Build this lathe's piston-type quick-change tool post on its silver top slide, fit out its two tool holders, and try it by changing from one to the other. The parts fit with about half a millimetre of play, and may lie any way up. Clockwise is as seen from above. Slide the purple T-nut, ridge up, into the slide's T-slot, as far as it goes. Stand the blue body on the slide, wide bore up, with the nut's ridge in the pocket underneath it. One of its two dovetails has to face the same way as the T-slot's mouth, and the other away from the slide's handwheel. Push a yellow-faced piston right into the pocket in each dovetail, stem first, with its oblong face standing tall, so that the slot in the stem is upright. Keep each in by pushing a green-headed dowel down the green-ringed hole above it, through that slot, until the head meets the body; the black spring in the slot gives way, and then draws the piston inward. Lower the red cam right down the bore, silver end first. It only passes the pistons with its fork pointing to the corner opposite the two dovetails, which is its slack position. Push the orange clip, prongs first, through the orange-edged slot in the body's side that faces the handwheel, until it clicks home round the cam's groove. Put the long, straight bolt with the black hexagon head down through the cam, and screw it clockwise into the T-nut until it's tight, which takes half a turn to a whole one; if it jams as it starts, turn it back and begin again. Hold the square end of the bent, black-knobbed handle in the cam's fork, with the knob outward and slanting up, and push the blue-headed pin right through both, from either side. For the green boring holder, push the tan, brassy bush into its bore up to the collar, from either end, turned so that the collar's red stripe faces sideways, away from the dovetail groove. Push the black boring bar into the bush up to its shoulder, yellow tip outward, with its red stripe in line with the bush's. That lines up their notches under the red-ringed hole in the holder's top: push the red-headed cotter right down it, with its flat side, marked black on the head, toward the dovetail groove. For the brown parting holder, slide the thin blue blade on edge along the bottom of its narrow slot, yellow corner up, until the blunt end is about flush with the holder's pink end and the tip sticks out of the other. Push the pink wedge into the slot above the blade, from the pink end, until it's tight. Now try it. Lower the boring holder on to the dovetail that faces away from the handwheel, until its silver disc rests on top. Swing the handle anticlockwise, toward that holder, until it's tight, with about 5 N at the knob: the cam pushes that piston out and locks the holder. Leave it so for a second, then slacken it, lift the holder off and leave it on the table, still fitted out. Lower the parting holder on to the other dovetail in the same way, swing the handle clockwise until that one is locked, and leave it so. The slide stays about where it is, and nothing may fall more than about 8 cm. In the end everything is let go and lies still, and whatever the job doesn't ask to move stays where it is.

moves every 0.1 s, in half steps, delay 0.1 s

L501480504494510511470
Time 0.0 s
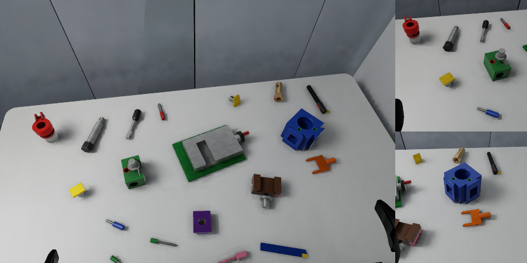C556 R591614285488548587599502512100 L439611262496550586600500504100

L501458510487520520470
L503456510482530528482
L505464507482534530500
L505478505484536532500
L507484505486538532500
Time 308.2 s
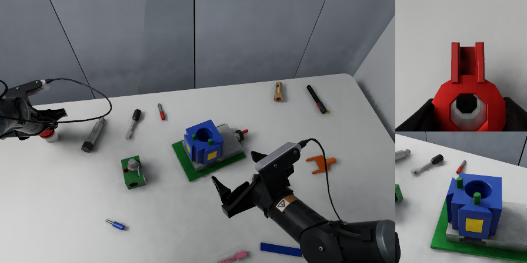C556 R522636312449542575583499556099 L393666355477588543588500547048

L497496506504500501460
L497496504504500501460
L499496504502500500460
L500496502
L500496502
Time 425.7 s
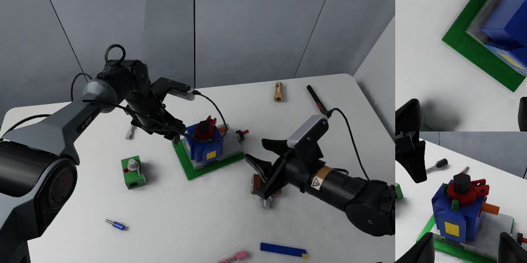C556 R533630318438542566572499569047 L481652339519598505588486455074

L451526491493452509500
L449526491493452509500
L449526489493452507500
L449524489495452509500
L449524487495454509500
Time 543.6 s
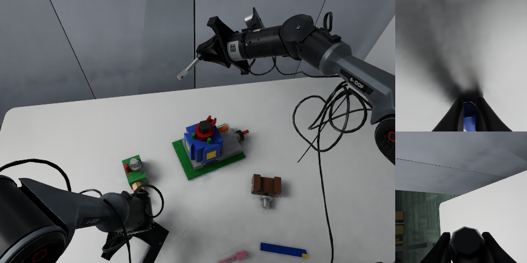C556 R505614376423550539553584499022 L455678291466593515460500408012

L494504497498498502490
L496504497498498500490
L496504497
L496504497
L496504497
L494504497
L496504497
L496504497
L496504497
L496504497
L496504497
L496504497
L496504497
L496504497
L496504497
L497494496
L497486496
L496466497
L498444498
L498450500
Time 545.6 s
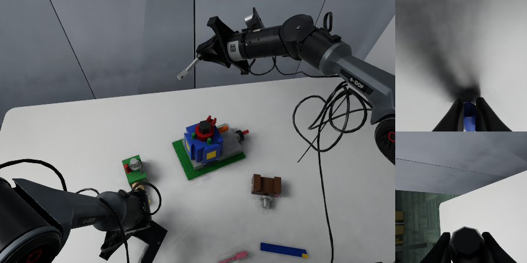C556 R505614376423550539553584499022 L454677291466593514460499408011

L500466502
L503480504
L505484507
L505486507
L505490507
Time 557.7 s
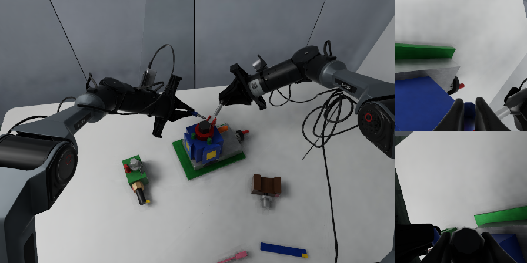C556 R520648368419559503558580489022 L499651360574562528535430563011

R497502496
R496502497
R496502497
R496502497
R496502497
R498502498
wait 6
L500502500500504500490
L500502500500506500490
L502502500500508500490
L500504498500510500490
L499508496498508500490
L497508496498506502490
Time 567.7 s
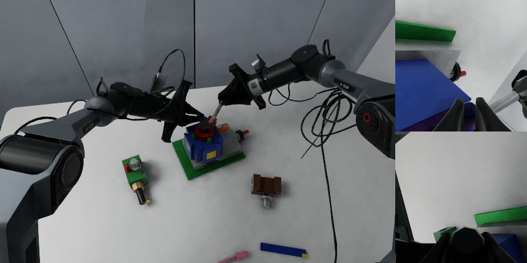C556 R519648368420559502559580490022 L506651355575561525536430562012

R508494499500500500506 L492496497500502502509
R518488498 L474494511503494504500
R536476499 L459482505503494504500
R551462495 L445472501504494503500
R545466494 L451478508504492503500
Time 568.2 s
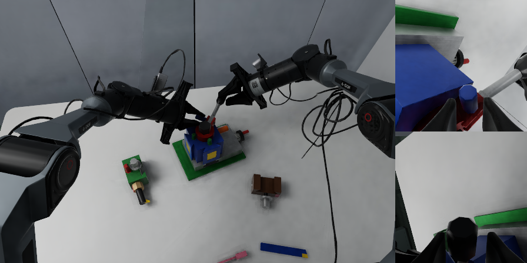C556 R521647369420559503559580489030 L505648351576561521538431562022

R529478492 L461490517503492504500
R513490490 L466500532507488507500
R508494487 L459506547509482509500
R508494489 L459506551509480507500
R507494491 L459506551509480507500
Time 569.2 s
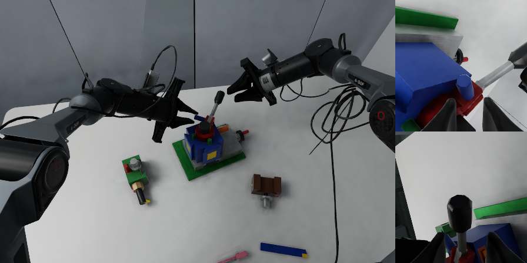C556 R526643368420559503559580490030 L501645352576561523537431562022

hold
hold
hold
hold
R499512474493500489540 L499490494511510506500
R499526445487498476540 L496478487522518513500
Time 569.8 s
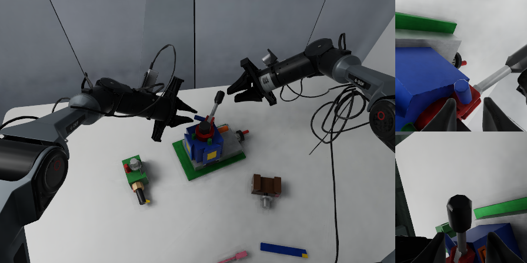C556 R526644367420560502559580489037 L500645352575561524537430561022

R506530426482498465540 L492470483532526518500
R507526420483498459535 L493464479536528519500
R514520421485500458522 L493464477536530519500
R522516424489502458508 L493466475536530521500
R528520429492504457500 L491466475536530521500
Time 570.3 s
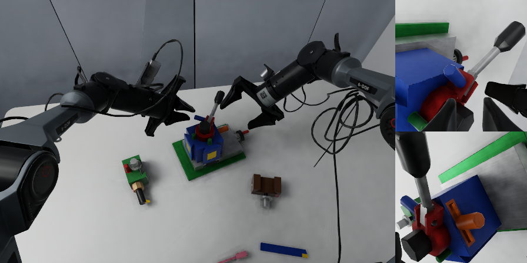C556 R528647351436577491577562482097 L499640350573564525552425540022

R533524432496506457500 L492466473536532521500
R536534438498506455500 L492466473536532521500
R540540443502506456500 L492468473534532521500
R543548447506504456500 L494468471534530521500
R545554451509504459500 L494470469532530520500
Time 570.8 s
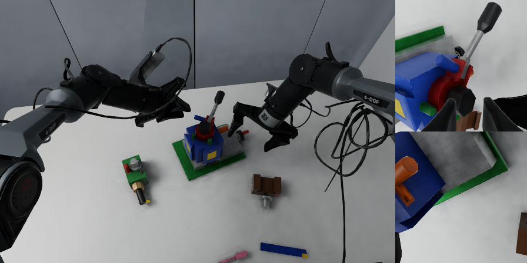C556 R535652335462592487591534478097 L496633346569567527567427510022

R530540472508502471500 L497480473522524515500
R530542474512500473500 L499480476522524515500
R532546470514496472500 L497480473522526515500
R530542474513496476500 L499482474520522515500
R534540468516494474500 L500478472522526515500
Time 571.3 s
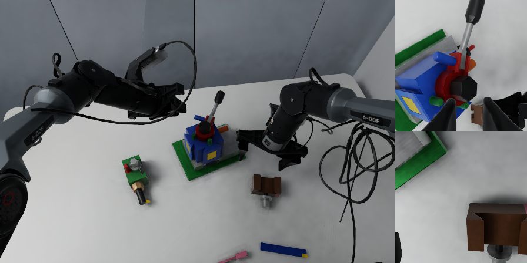C556 R544661325485598490597513480097 L493629343566569529575434488022

R541538465520490470500 L498476467526528518500
R527526475517492478500 L495474465530532520500
R513514494511496489500 L495474463531534522500
R499504508508498499500 L495474463531534522500
R495500509506500501500 L493474461529534524500
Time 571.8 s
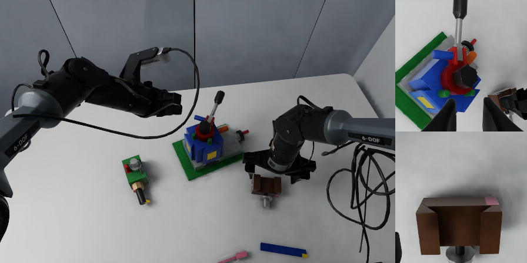C556 R550667318501600497599499485097 L491624339563571531577448463022

R493502507 L493476461529534524500
R493502507 L491476460529534524500
R493502505 L491478460529536524500
R497502504 L491480460527536524500
L496488469518526517500
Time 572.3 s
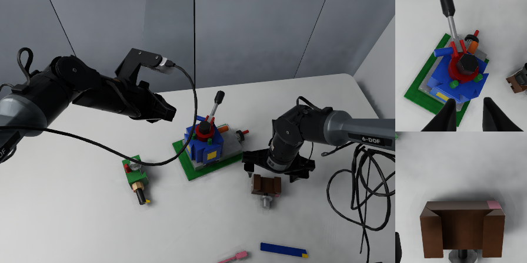C556 R550667319500600499599499485097 L487619334558574535574471439022

L496490469516524516500
L498490469514522514500
L496488469516522516500
L499492476511518511500
L501494478509516511500
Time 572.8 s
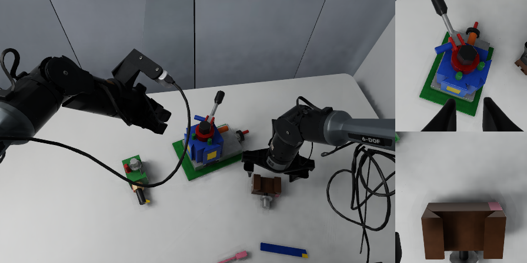C556 R550667320500600499599500485097 L485616330555575536566486427022

L499496476509516511500
L497494473511518511500
L497494473511518511500
L499496478509516509500
L502498482503510506500
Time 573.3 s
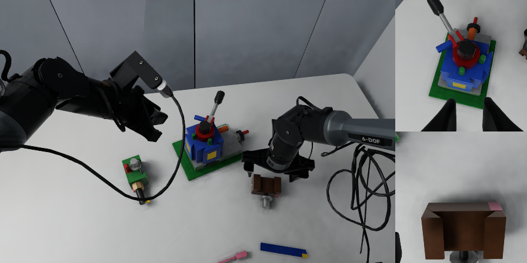C556 R550667320500600499599500485097 L484614328554576537560496420022

L504500484501508504500
L504502486
L506502487
L506502487
L506502489
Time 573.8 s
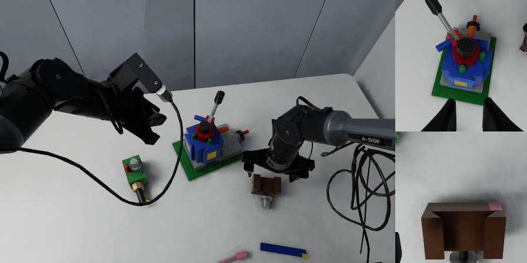C556 R550667320500600499599500485097 L484614327553576537558499419022

L503500492
hold
hold
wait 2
R500522502500500500494
R498538502500498500494
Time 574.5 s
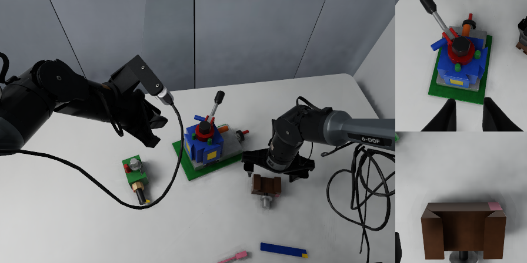C556 R550667319500600499599499485097 L484614326553577536557499418022

R497546504
R497540504
R499530506502500502493
R499524504502500502493
R499520504
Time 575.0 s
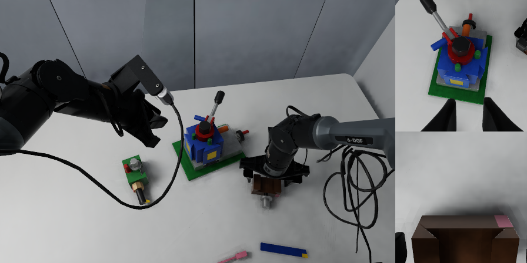C556 R549675319501600499599499486088 L484614326553577536557499418022

R499518504
R499516504
R501516504
R502512502
R502510502
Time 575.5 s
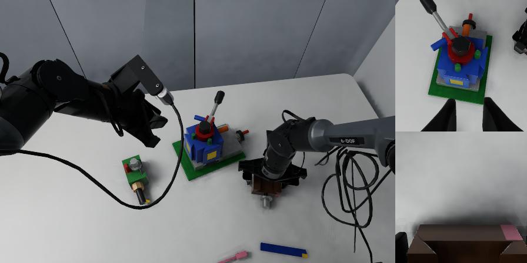C556 R549679319500600499599500486086 L484614326553577536557499418022

R502508502
R501504504
R501502504
R501500504500502500460
R501500504500500500460
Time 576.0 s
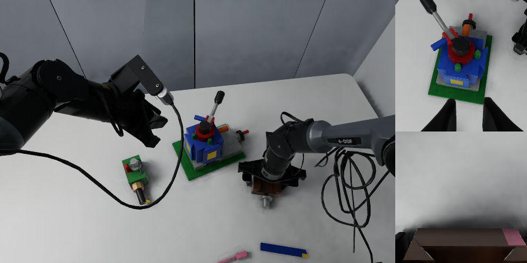C556 R549680319500600499599500486079 L484614326553577536557499418022

R501500504500500500460
R501500504500500500460
R501500504500502500460
hold
hold
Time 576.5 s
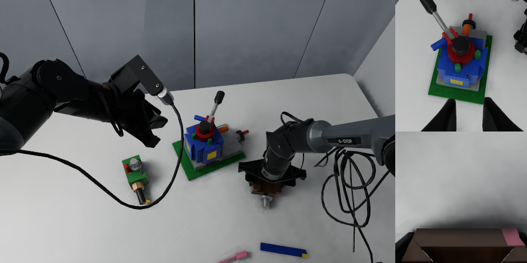C556 R549680319500600499599500486072 L484614326553577536557499418022

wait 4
R500490500
R500482500
R498460500
R498440500
R498446500
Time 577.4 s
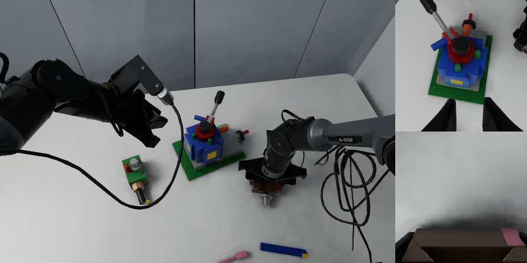C556 R549678320500600499599499486072 L484614326553577536557499418022

R496464497
R497480496
R497484496
R496486497
R496486497
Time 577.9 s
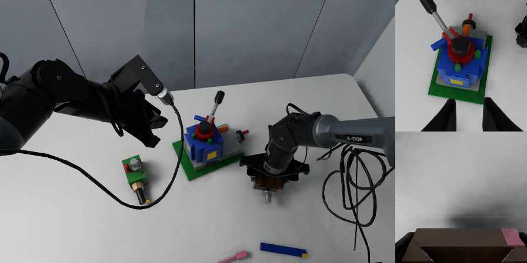C556 R550674320501600499599499485072 L484614326553577536557499418022

R496488497
R496492497
R498496498
hold
hold
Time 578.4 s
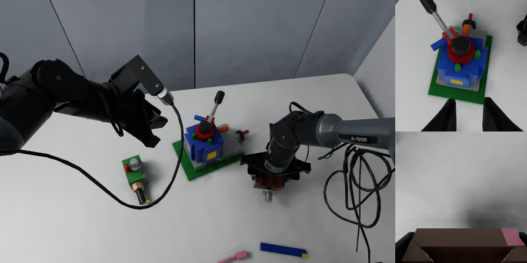C556 R550672320500600500599500485072 L484614326553577536557499418022

hold
R482482518507508509490 L511492510495494491520
R467462536512516518490 L522484517488488480520
R464458540512518518490 L524482519489488478510
R462450545513520520490 L527480524485486474500
R462444545513522522490 L527480526485484474500
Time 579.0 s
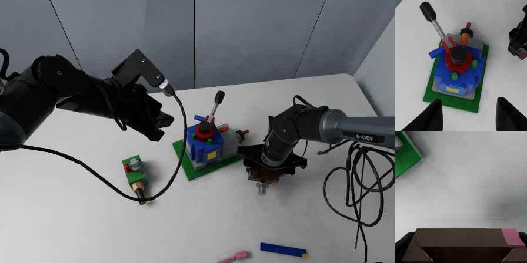C556 R545667324493600504598508481072 L487612328557574535560492420041

R466442544511522522490 L527478526485484474500
R466434544511524522490 L527478526483484474500
R468430542511524522490 L525476527484484472500
R470430540511522522490 L525476527483486474500
R470428540511522524490 L525476527484486472500
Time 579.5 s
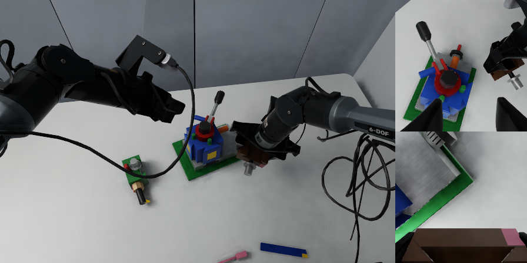C556 R537655332480597514592523469072 L492608332565568535564476427041

R470424540511522526490 L522474529484486472500
R473428539509522523490 L521476527483486474500
R470426540511522526490 L520472529482486471500
R470424540510522528490 L520472533482484469500
R475434537511520526490 L516474530483486474500
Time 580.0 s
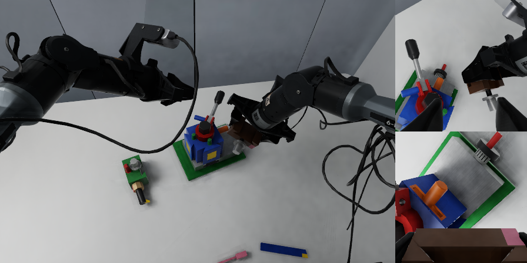C556 R531641339468592523583539460072 L497604336572560534564459435041

R472430541512520530490 L516472532482486471500
R469426548514522534490 L518468535480486469500
R476438545512518528490 L512474528483488474500
R475434549514522532490 L506484519488492482500
R475430553514524534490 L500492512493496491500
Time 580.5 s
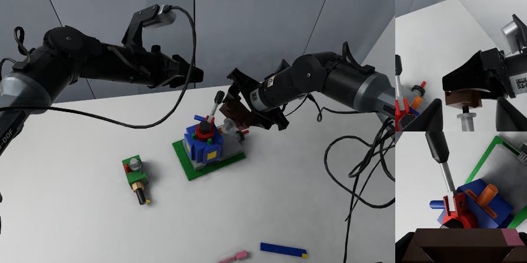C556 R526630345456584532570554454072 L501599341579551535561443445041

R474422559515526538490 L497496510497496494500
R478420560515526536490 L497496510497498496500
R483432552514522530490 L497496510
R490438543513518526490 L497498508
R493446535511516522490
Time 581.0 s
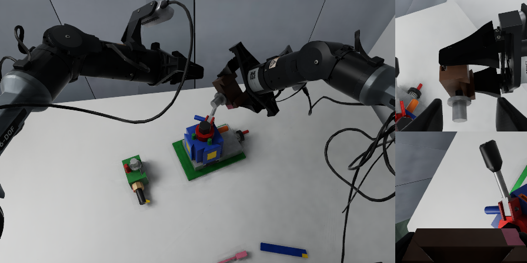C556 R521619353446573542552569449072 L501598342580550535560440447041

R498450530510514519490
R498454528510512517490
R501458526510512515490
R501460526510510513490
R501462526509510511490
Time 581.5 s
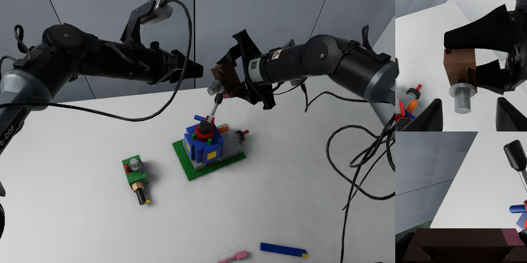C556 R520613355442567547543574449072 L501598342580549534560440448041

R501462524508510513490
R501464524509510511490
R503472521509508509490
R504476519507508507490
R504478519507508507490
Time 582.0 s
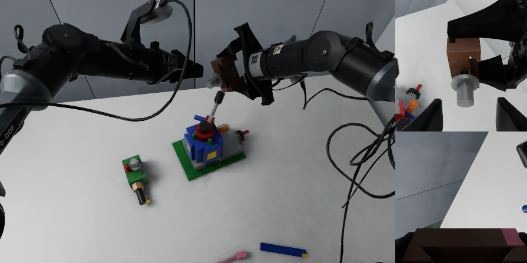C556 R519610357441564549540576449072 L501598342580549534560440448041

R504480517507506507490
R504480517507506505490
R504480517507506505490
R504484515506504503490
R503490510
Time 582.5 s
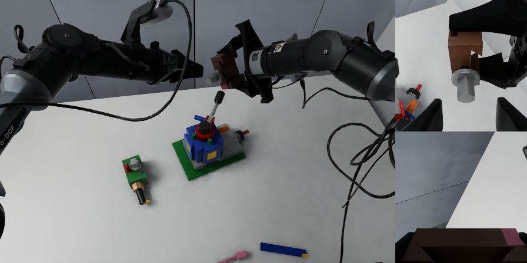C556 R519609358440562551537578449072 L501598342580549534560440448041

R501494506
hold
hold
hold
hold
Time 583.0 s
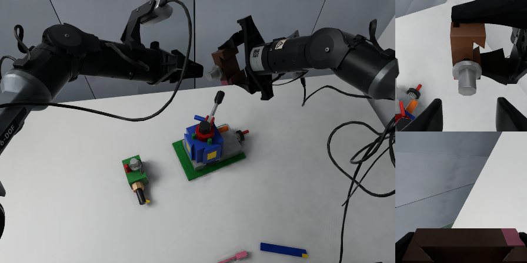C556 R519607359440561553535579450072 L501598342580549534560440448041

hold
L517510506500498500494
L531518510500498498494
L536522515
L536518515
L531514512502500500494
L527508512504500501494
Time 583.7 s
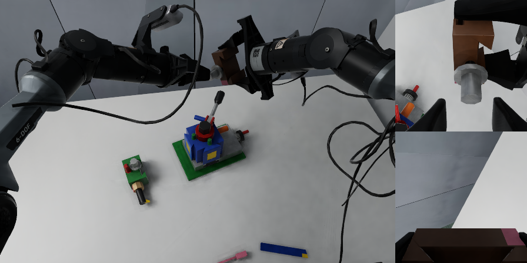C556 R519607359440561553536579450072 L506602344580549534560438449034

L525506511
L521504509
L519506509
L519504509
L515502506
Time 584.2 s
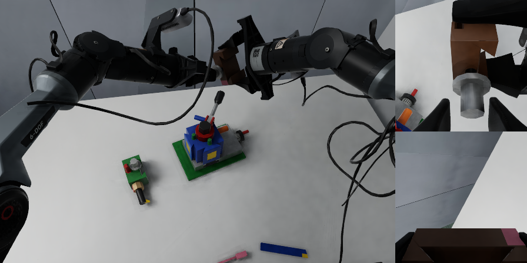C556 R519607359440561553536579450072 L509604345580550534560439448030

L515500506
L514500504
L512500504
L508498503
L508498503502498498471
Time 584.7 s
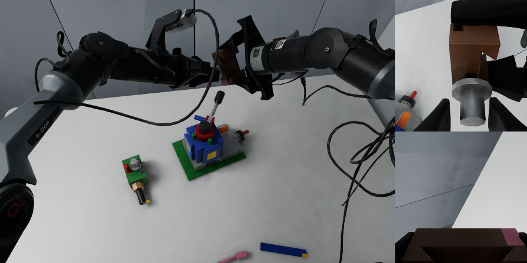C556 R519607359440561553536579450072 L511605346580550534560439448030

L508498503502498498471
L506498503502498500484
L503500504502498500485
L504498503502498500485
L502500502
hold
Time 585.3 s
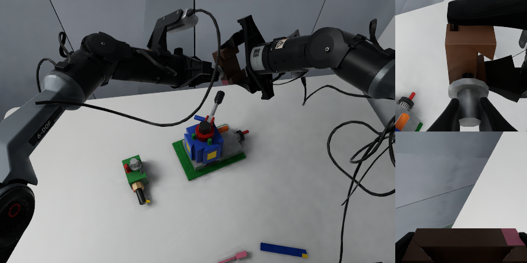C556 R520607359441561553536579450072 L511605346580549534559439448017

hold
hold
R500502498498500502514
R500504498498500502510
R508496489498500500508
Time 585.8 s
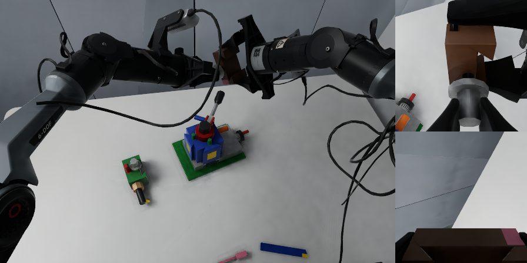C556 R520607360441561553536579450077 L512605347580549535560439448017

R517490482 L501498496
R533474466 L501498494
R547464452 L501498494
R539476463 L501496494
R525492479 L501496496
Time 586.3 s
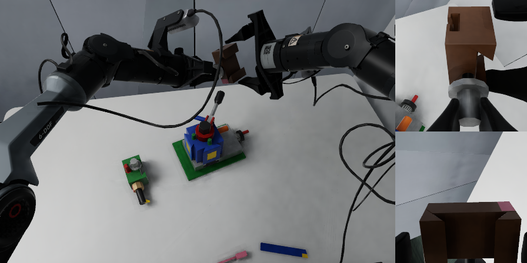C556 R523601355440559553534580450082 L511605347579549536561439449017

R513508492
R509516495497498496500
R509514495
R509512495
R506510497
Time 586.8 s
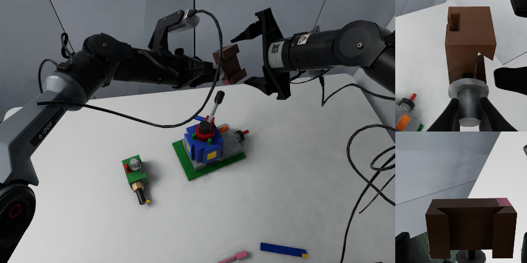C556 R525600353440560553534579449082 L512605346580549535560439448017

R502504498
hold
hold
hold
R510508471504490488462
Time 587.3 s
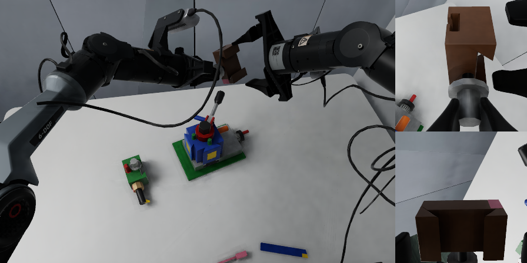C556 R526601353440561552536579449082 L512604347580549535560439448017

R518516444505482478462
R518516442505480478477
R514528441507476475500
R508538437508470471500
R505550432508464467500
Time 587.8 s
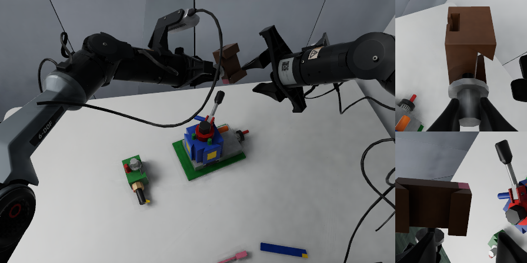C556 R530604344442566548550575456045 L512605347580549535560439448017

R503554432509462465500
R503554434510460467500
R502554436510460469500
R502552438510458469500
R502550440510458469500
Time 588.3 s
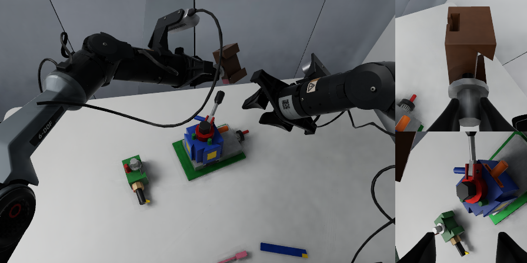C556 R531615330447576537574563477045 L512605347580549535560439448017

R504548440510458471500
R506548438510458471500
R510548439508456473500
R512546441508456473500
R514544441508456473500
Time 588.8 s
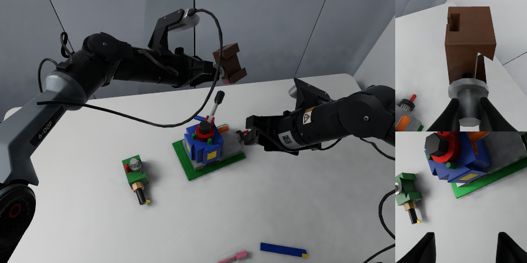C556 R533624317453584527588548504045 L512605347580549535560439448017

R514544441508456473500
R518544442507456475500
R520544442507454475500
R522542442507454477500
R523540445507454477500
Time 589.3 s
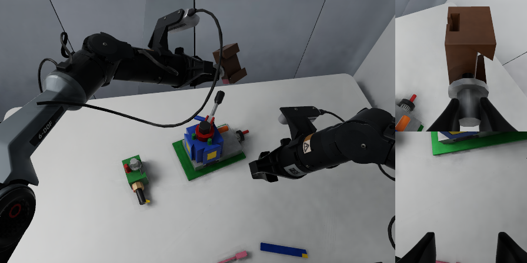C556 R537633305461591517589532533045 L512605347580549535560439448017

R525540447505454476500
R529540447505454476500
R531540448505454476500
R533540450505454476500
R535542452505454476500
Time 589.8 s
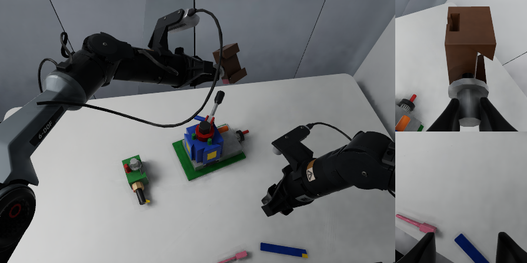C556 R543641294471595510578517561045 L512605347580549535560439448017

R537542452505454478500
R538544455503452478500
R540544457503452478500
R542548459501452478500
R543550461501454478500
